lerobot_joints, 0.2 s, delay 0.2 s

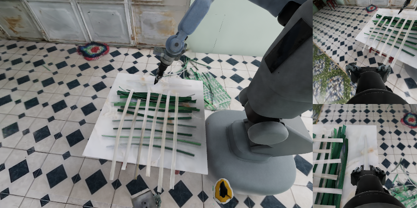R joints 42 50 -110 93 142 -14 33, 545 -249 13, 34 0 -94, 0 -100 0, 30. L joints -50 -13 96 -85 -43 20 45, 532 434 152, 39 -28 -87, -82 -53 -20, 103. Camera 448 457 722, 7 -59 -80, -99 -13 0
{"right_j1.pos": 41.6, "right_j2.pos": 49.6, "right_j3.pos": -109.8, "right_j4.pos": 93.1, "right_j5.pos": 142.1, "right_j6.pos": -13.6, "right_j7.pos": 33.4, "right_grip.pos": 29, "left_j1.pos": -50.5, "left_j2.pos": -12.5, "left_j3.pos": 95.7, "left_j4.pos": -85.1, "left_j5.pos": -43.1, "left_j6.pos": 19.9, "left_j7.pos": 45.3, "left_grip.pos": 100}

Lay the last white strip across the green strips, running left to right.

{"right_j1.pos": 41.0, "right_j2.pos": 49.4, "right_j3.pos": -109.1, "right_j4.pos": 93.0, "right_j5.pos": 141.8, "right_j6.pos": -13.7, "right_j7.pos": 33.6, "right_grip.pos": 0, "left_j1.pos": -50.5, "left_j2.pos": -12.5, "left_j3.pos": 95.7, "left_j4.pos": -85.1, "left_j5.pos": -43.1, "left_j6.pos": 19.9, "left_j7.pos": 45.3, "left_grip.pos": 100}
